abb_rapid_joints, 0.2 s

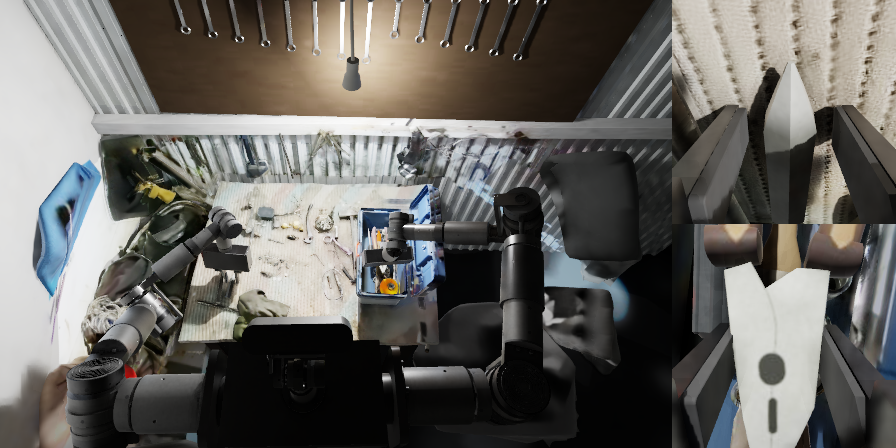R joints 0 74 -23 -88 70 61 78, 501 -231 78, 33 1 -94, 6 -100 1, 30. L joints -130 -80 144 -77 -47 107 -43, 475 291 16, -26 4 -96, -13 -99 0, 32. Camera -138 -50 1319, 54 -2 -84, -3 -100 1
T_ROB_R: MoveAbsJ [-0.3,74.1,-23.1,-88.0,69.5,61.5,77.6], vmax, fine, tool0;
T_ROB_R: g_MoveTo 30.3;
T_ROB_L: MoveAbsJ [-129.7,-80.0,143.8,-77.1,-47.1,106.8,-42.7], vmax, fine, tool0;
T_ROB_L: g_MoveTo 31.8;

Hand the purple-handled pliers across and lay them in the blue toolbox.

T_ROB_R: MoveAbsJ [-0.5,74.0,-23.2,-88.1,69.2,61.1,77.8], vmax, fine, tool0;
T_ROB_R: g_MoveTo 0.0;
T_ROB_L: MoveAbsJ [-129.7,-80.0,143.9,-76.8,-47.0,106.5,-42.2], vmax, fine, tool0;
T_ROB_L: g_MoveTo 31.4;
